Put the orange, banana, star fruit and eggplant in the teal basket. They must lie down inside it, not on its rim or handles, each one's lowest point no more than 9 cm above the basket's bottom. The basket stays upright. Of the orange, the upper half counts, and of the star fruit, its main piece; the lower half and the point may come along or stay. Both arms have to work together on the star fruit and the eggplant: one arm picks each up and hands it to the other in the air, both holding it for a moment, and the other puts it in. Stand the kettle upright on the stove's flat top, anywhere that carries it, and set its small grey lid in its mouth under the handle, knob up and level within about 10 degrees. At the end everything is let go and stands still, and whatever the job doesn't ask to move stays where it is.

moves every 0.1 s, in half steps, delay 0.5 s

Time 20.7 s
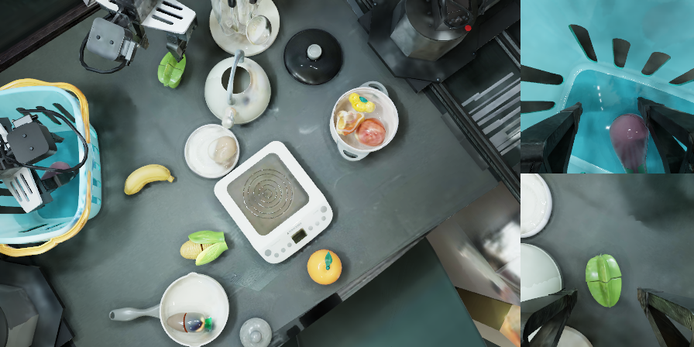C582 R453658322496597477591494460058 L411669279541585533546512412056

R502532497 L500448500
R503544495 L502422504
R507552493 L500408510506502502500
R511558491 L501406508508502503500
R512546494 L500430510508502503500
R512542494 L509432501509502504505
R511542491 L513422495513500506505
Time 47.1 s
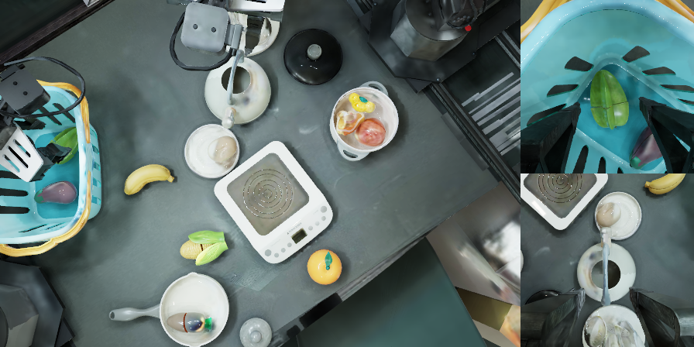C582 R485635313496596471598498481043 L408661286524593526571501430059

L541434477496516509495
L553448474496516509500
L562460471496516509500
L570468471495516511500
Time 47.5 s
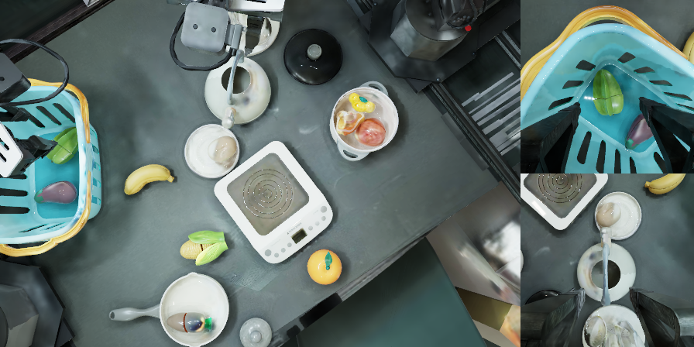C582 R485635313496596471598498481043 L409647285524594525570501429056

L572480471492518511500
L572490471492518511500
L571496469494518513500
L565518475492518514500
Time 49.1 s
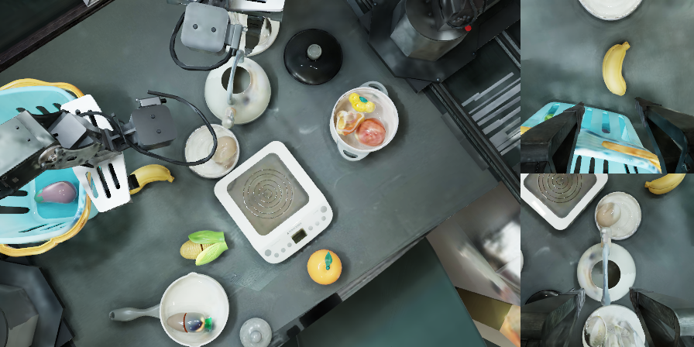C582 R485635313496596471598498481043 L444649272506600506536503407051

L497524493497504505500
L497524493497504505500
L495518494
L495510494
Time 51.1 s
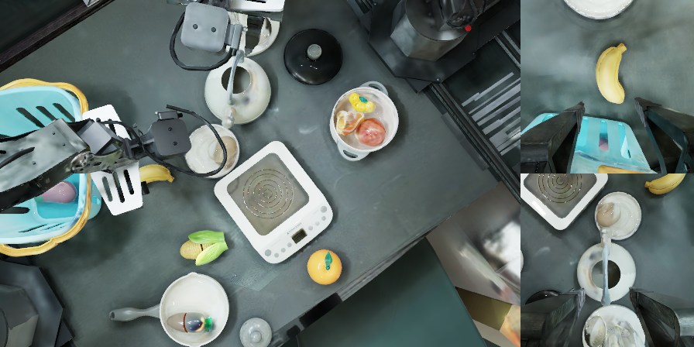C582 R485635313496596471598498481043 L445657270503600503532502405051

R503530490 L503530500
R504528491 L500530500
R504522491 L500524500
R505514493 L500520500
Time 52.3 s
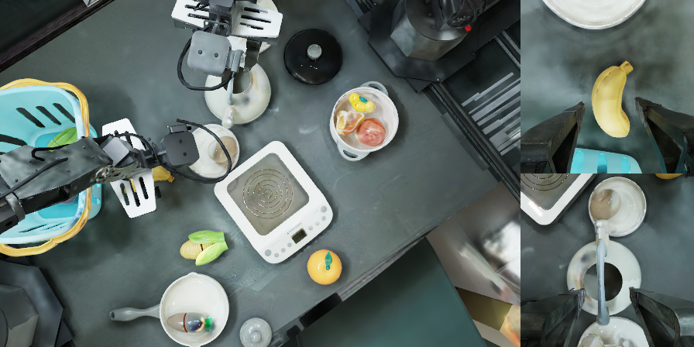C582 R485649312496596471598498479043 L446672270505600505531503405051

R500500500500500500472 L500502500498498499464
R500500500500500500492 L500500500500500500471
R500498500500500500495 L500500500500500500472
R500498500500500500495 L500500500500500500472
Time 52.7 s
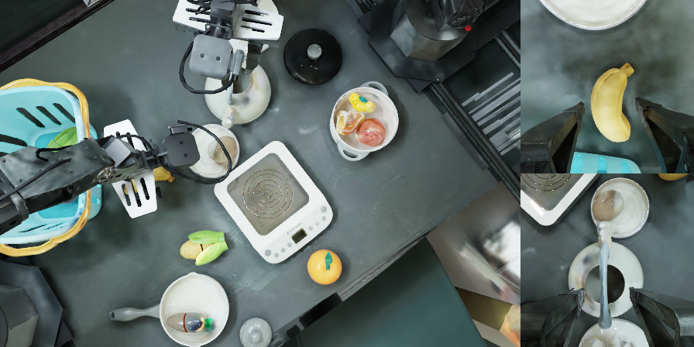C582 R485649311496596471598498480028 L446673270505600505531503405037

R500500500500500500495
hold
hold
hold
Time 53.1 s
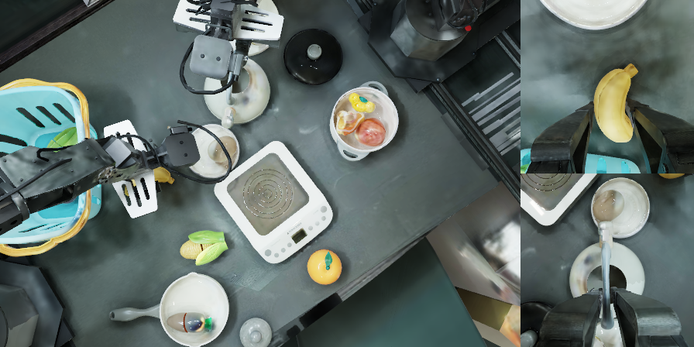C582 R485650311496596471598498480006 L446673270505600505532503405029

hold
R505480493 L500478500
R508460489 L498458499
R513432472499496502495 L505418496
R509408463499494504495 L510386500
R511424447498486506495 L526390487503502492490
R511446437498478506495 L537406472503504490490
R511464437499476504495 L546422464503506490490
R510470434499474504495 L528420464502508487490
R510480431498472503495 L510414465502510484490
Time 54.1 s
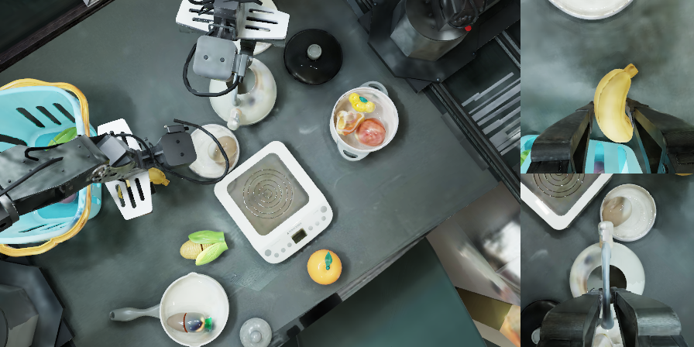C582 R488642307499596472598495483006 L445664269502600503532502405029

R508486434498474503495 L500420473503510485490
R506486436498474503495 L477426484502508487490
R509486435499474502495 L460432491502508487490
R508486434499474502495 L446436496499506487490
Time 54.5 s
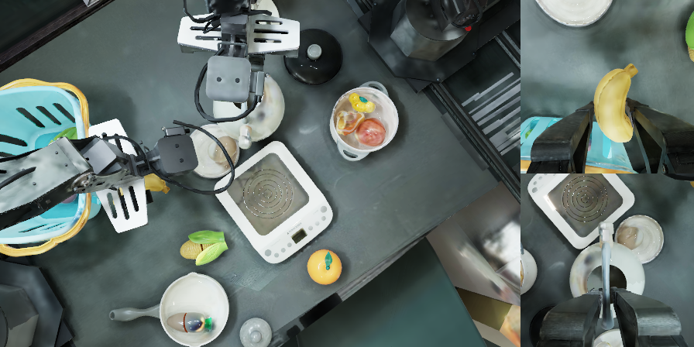C582 R491637298502596472600496495006 L449653263506600502529500404029

R509488433498472503495 L432456503499506487490
R510488431498470503495 L423474504499508487490
R510486434498472503495 L423484509498506489490
R510488434499474502495 L426504511498506489490
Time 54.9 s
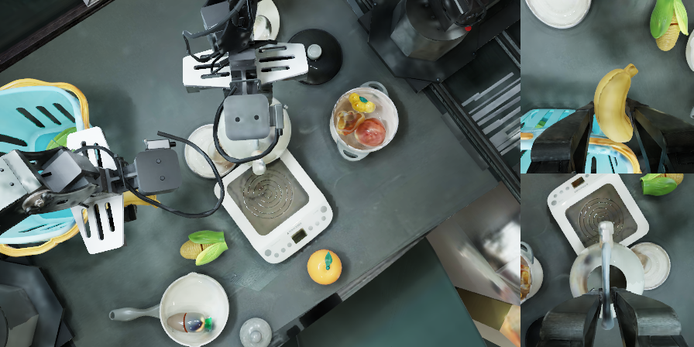C582 R494635285507596472599496513006 L446639258514599502522499402029

R509488435499474502495 L429524513498506489490
R508490437499474502495 L432532516500506490490
R505502452496480502495 L434536517500504490490
R500516468496488502495 L437540516498504489490
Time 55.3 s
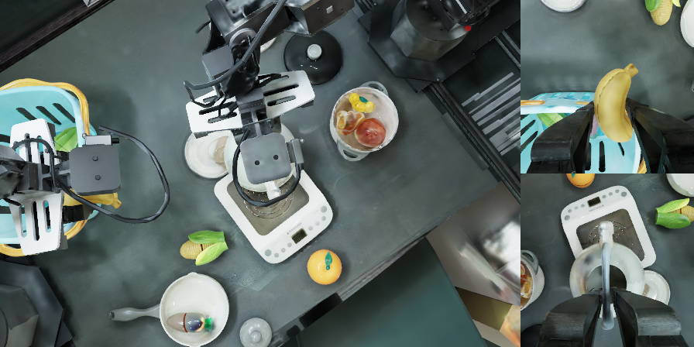C582 R497634274512596474595497531006 L434634259521598500516497401029

R499520477496492502495 L437540519497504490490
R498520486 L442548515497504490490
R500524490 L451558514496504492490
R502522494 L461554509497502493490
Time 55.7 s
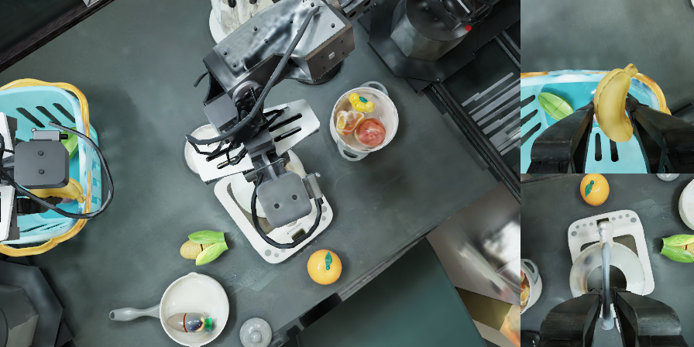C582 R500635265516596476590496543006 L423638261525597499511496401029

R500510497 L477552505
R501504498 L486550502
R501500496 L492544501
R501498498 L493536503
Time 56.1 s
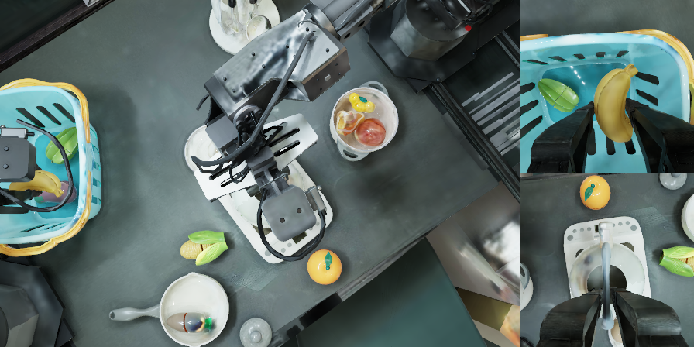C582 R500639261516596476588497548006 L410647265531595497506495400029

L496526502
L498522499
L500520500
L500520500
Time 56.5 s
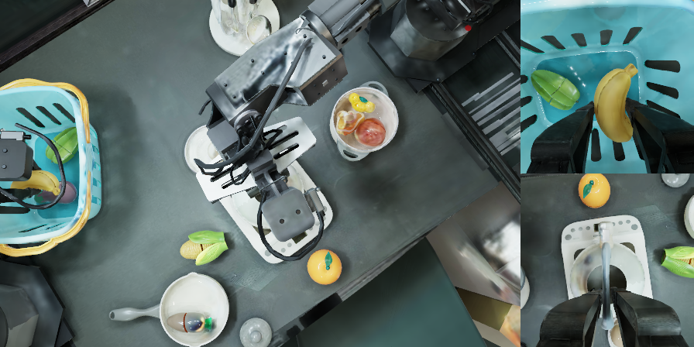C582 R500641261516596476588497548006 L407654266532595497505495400029

L500520500497500498490
L500520497
L500520497
L501514498
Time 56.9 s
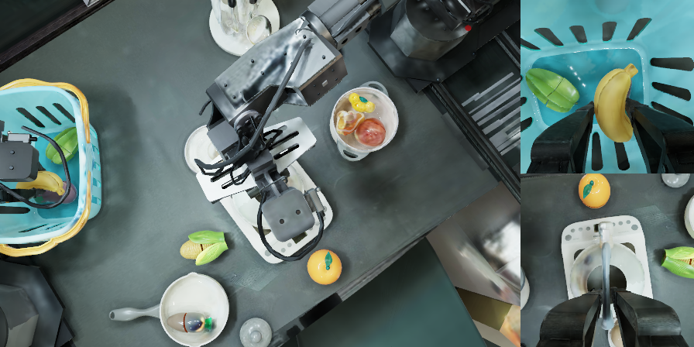C582 R500641261516596475588497548006 L406659266532595497505495400029

R498498499500500500530 L500510497498500499515
R498498499500500500530 L500506497498500499515
R500498500502500501522 L500504497498498499513
R498498499500500500505
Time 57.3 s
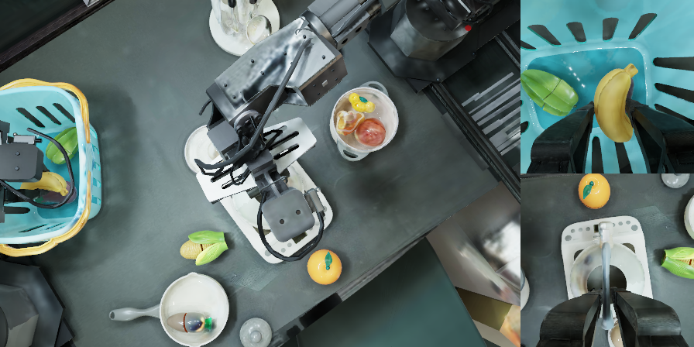C582 R500641261516595475588497548006 L406662266532595496505494400029

hold
hold
hold
hold
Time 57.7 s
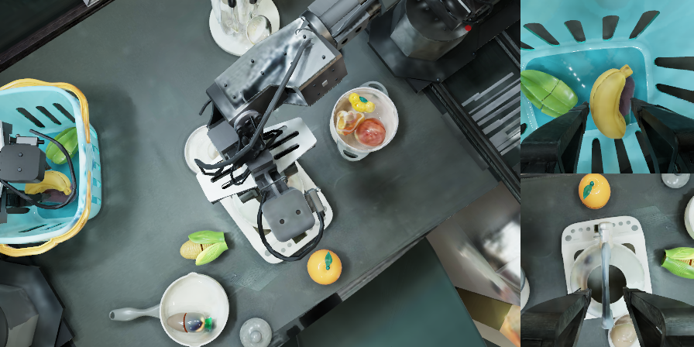C582 R500641261517595475588497548034 L406663266532595497505495400043

hold
hold
hold
hold
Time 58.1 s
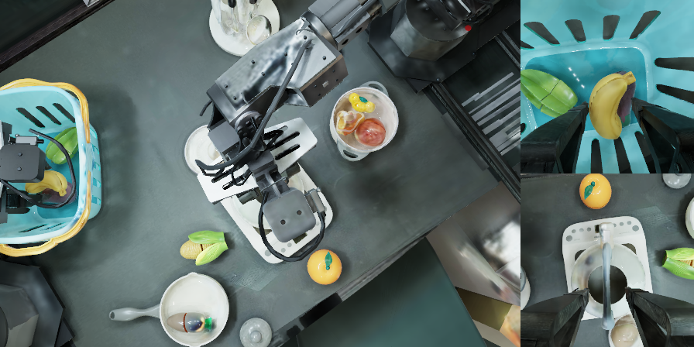C582 R500641261517596476588497548035 L406663266533594496506494400043

hold
hold
hold
hold
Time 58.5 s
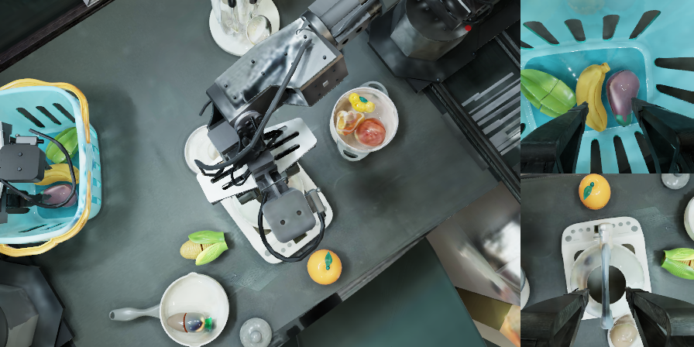C582 R500640261516596475588497548035 L406663266533594496506494400043

hold
R498478503 L500478500
R497454508 L502456501
R511440537 L516420502501496498500
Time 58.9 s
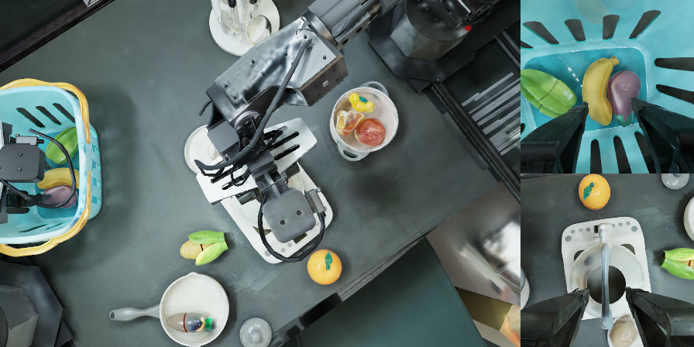C582 R500640261516595475588497548035 L406663266533594496506494400043

R522434565 L529394501503492500500
R531446581 L548400498506490499508
R536468584 L561418494507490500508
R540484582 L563432494506488499505
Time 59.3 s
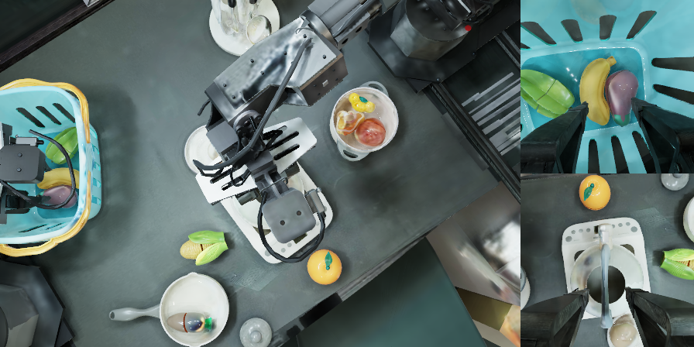C582 R500638261517595476587497549035 L406661265533594494505492400043

R528492557 L544452500506492499500
R531494554 L547456499506490499506
R535494562 L558452497506486499506
R538492574 L573446491506486499500
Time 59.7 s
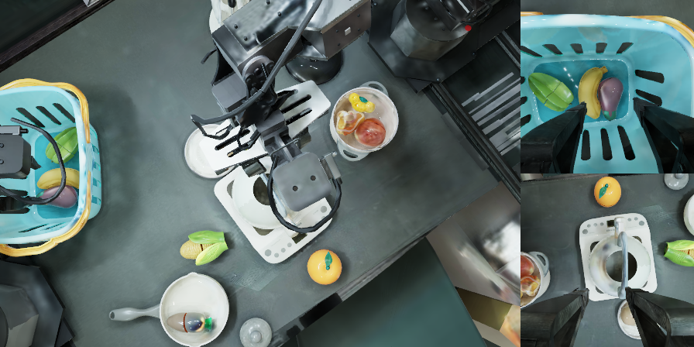C582 R504629272516595475587498548035 L413646263534594496514491401050

R526496553 L551460494508492499500
R522500538 L553466494508490499500
R523502533 L563466491507484497500
R525500537 L581462486507484497500
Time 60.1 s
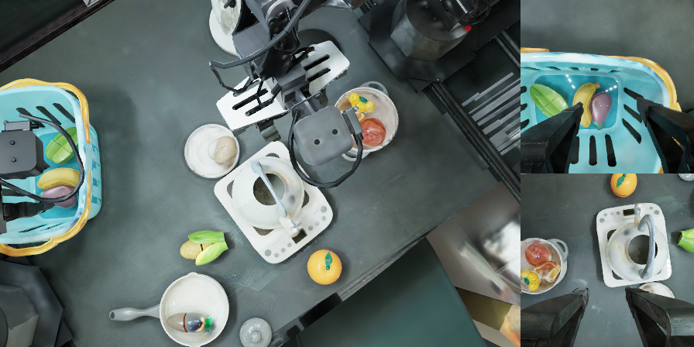C582 R509626282516595475587498549035 L421640261533594499523491403056

R516504529 L586472483507484497506
R510506517 L587482481507484497506
R509508509 L586488480507482497500
R507508505 L586494480507482497500
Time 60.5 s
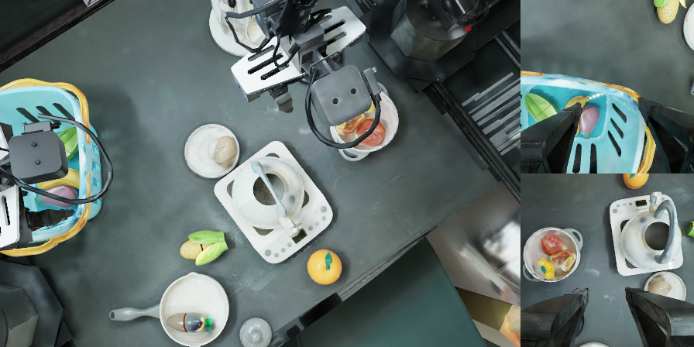C582 R513625289516596475587498548035 L431636258533594502532491406056

R505508506 L584498479507484497500
R505508506 L585504477507484497500
R504504505 L558496487508492496500
R503502502 L558496487508492496500
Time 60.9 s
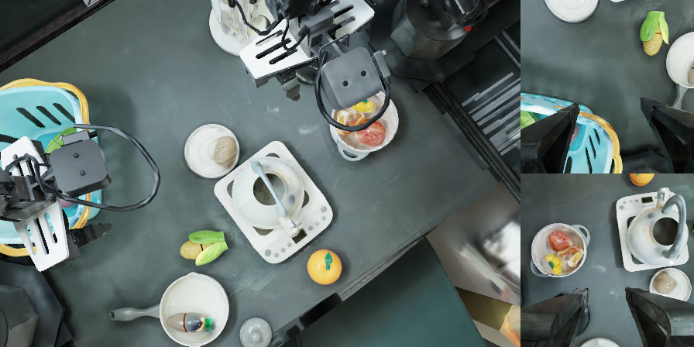C582 R514624292516595475588499548035 L444634253532595506544491410062

L568498487506486495500
L583502476505484496500
L562496482505492496500
L560496484506492495500
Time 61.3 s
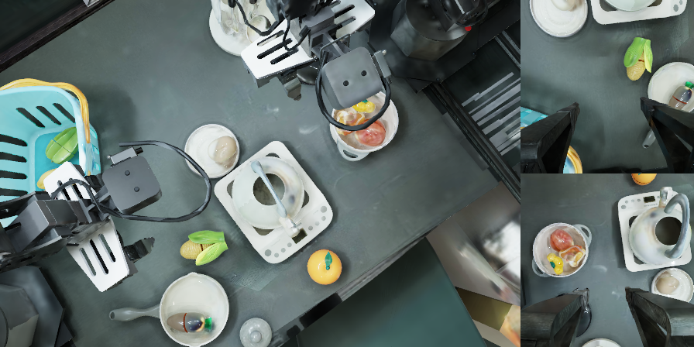C582 R514625293516595475588498548035 L457637247530595510552492415062

L569498485506486495500
L585500477506484495500
L564494482506492495500
L562496485506492495500
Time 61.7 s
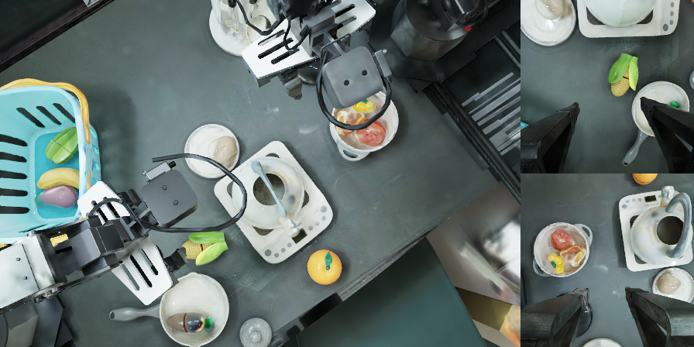C582 R515625293516595475588497548035 L467639243529595513560493420062

L571500487506486495500
L584504479506484495500
L562496482506494495500
L561498487505492493500
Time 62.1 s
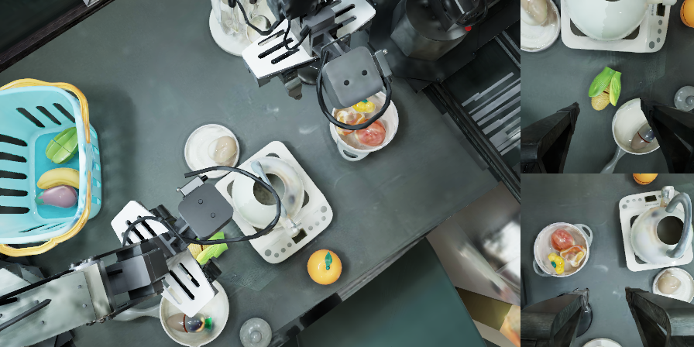C582 R515625293517595475588497548035 L477642239527595516567493426062

L570502488505486493500
L583506480503484495500
L562496485506492495500
L561498487506492495500
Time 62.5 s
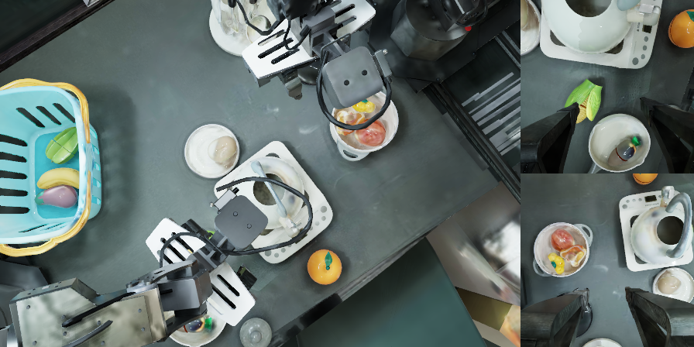C582 R515625293517595475588497548035 L487646236525595519574494433062

L571500489505486493500
L585506484505484493500
L561494487505490493500
L557494489505492493500
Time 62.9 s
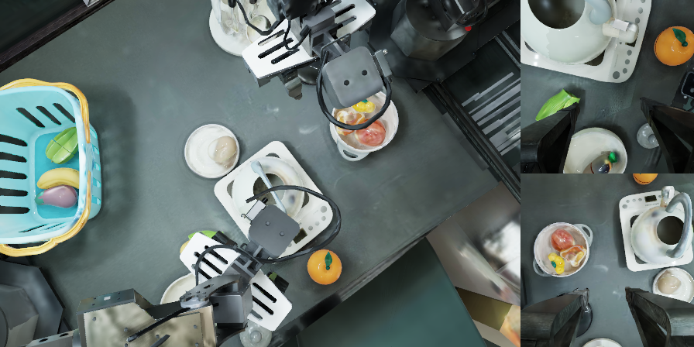C582 R515625293517595475588497548035 L496650233523595522580495440062

L557494492506490492500
L557498492505490493500
L553492494505492493500
L546488491503494492500
